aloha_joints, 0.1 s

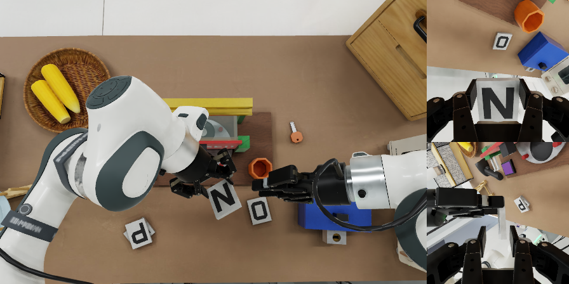R joints -6 -12 15 -125 65 105 9, 461 -81 302, -7 86 -51, -40 -49 -77, 34. L joints -13 13 -17 -93 -31 94 -47, 463 7 244, -40 -43 -81, 47 -86 22, 60. Camera 484 11 870, 13 1 -99, -1 -100 -1
[-0.220, 0.231, -0.301, -1.620, -0.542, 1.648, -0.816, 0.68, -0.107, -0.205, 0.267, -2.178, 1.136, 1.836, 0.156, 0.38]

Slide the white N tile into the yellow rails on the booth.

[-0.207, 0.242, -0.300, -1.605, -0.589, 1.648, -0.814, 0.23, -0.101, -0.230, 0.270, -2.209, 1.168, 1.860, 0.144, 0.39]
